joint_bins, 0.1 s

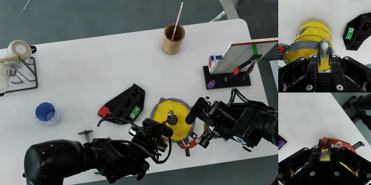R joints 115 -26 -58 100 -59 31 2, 300 -239 166, 0 0 -100, -73 68 0, 17. L joints -105 -5 25 -93 27 -3 38, 325 -48 169, 33 -25 -91, 60 80 0, 18. Camera 184 16 1219, 27 -4 -96, -14 -99 0

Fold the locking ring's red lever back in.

127 130 128 124 117 128 137 0 128 128 128 128 128 128 128 0
